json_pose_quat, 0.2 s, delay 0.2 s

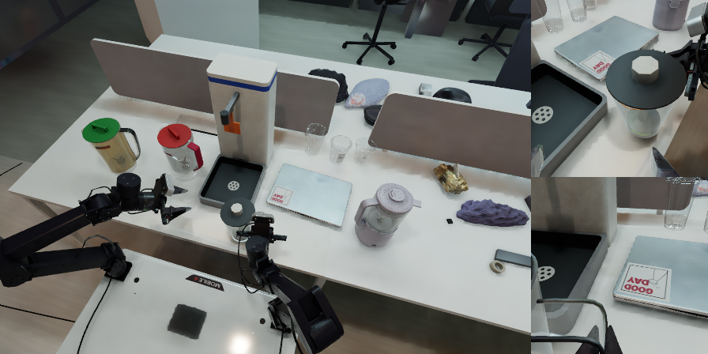R 277 -158 134, 96 18 -21, 17 -98 -3, 8. L 215 90 250, 53 -75 -40, -82 -57 -1, 70. Camera -210 -290 1056, 58 15 -80, 27 -96 1
{"right": {"position": [0.277, -0.158, 0.134], "rotation": [0.068, -0.776, -0.057, -0.625], "gripper": 0.008}, "left": {"position": [0.215, 0.090, 0.250], "rotation": [0.247, 0.742, -0.390, 0.487], "gripper": 0.070}}

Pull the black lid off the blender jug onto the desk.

{"right": {"position": [0.289, -0.101, 0.154], "rotation": [0.140, -0.744, -0.075, -0.649], "gripper": 0.000}}
